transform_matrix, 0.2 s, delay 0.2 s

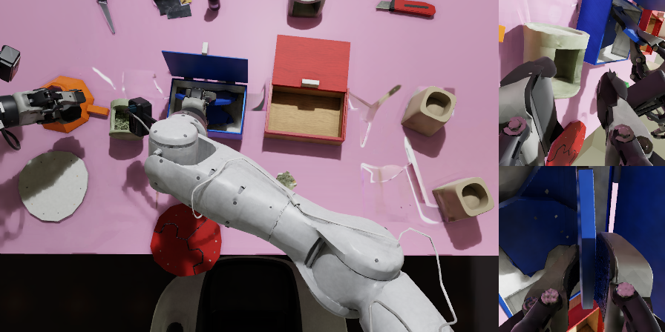R 515 107 79, 64 -6 -77, 76 -7 64, 9. L 491 345 120, 36 -74 -57, 21 -53 82, 25. Camera 229 3 925, 17 0 -98, 2 -100 0
right matrix: 0.093 0.763 0.639 0.515 0.996 -0.074 -0.056 0.107 0.005 0.642 -0.767 0.079; gripper: 0.009
left matrix: 0.910 0.205 0.361 0.491 0.413 -0.533 -0.738 0.345 0.041 0.821 -0.570 0.120; gripper: 0.025

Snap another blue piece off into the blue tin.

right matrix: 0.094 0.764 0.639 0.508 0.996 -0.074 -0.058 0.107 0.003 0.641 -0.767 0.089; gripper: 0.026
left matrix: 0.908 -0.051 0.415 0.455 0.284 -0.654 -0.701 0.333 0.307 0.755 -0.579 0.113; gripper: 0.026
